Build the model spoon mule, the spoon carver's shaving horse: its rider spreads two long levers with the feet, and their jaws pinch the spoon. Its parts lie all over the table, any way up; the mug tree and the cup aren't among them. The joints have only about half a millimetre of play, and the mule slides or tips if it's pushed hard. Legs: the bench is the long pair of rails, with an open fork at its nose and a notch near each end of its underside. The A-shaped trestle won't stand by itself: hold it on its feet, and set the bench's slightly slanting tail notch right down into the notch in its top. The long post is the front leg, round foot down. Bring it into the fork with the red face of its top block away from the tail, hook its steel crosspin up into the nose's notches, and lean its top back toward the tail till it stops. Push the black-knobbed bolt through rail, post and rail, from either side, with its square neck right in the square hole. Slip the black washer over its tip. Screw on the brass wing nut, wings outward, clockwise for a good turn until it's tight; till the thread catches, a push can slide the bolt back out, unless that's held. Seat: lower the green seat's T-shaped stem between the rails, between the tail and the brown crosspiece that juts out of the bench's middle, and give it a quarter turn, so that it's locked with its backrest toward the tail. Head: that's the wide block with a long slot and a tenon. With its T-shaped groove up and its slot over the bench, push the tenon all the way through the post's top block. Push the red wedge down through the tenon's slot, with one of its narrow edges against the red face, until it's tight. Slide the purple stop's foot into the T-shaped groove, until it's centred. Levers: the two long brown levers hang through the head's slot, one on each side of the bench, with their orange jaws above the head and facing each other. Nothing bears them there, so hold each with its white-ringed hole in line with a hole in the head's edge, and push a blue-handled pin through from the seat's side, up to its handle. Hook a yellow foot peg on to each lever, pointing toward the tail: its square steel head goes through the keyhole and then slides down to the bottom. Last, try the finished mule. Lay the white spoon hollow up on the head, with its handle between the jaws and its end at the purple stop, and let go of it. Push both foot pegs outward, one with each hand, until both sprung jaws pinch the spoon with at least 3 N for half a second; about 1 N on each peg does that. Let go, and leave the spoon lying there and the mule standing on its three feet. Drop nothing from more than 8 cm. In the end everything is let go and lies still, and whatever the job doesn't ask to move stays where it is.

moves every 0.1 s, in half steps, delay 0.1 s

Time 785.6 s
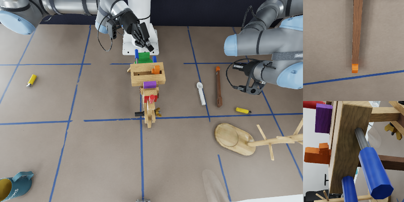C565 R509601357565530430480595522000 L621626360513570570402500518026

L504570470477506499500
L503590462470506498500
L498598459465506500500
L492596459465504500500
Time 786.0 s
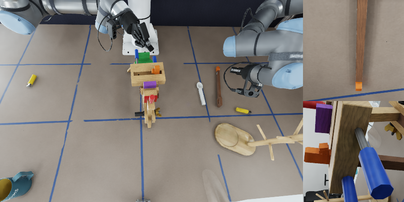C565 R509601357565530430480595522000 L621633356515576563402502520026

L489584464467502501500
L490564474473502502500
L493542483482500503500
L495524491490500501500
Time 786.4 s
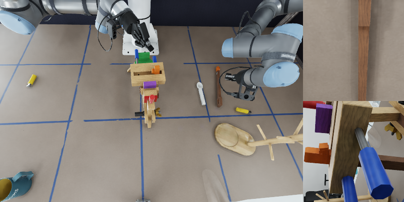C565 R509601357565530430480595522000 L620643352515584552402504521026

L499512496
L500506500
L502504501
hold
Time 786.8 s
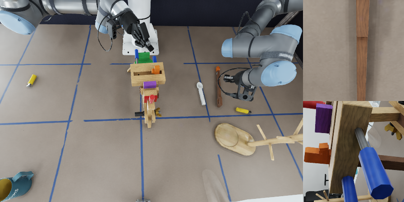C565 R509601357565530430480595522000 L619645351515586549402505521026

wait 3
L501506498498500501500
L499520490494500502500
L500540479487500504500
L499560467481500506500
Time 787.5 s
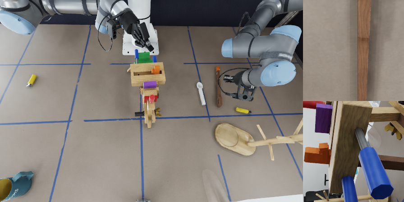C565 R509601357565530430480595522000 L620646350515586548402505521026

L497578461473500508500
L494586458470500511500
L492588459469498514500
L489582464469498515500
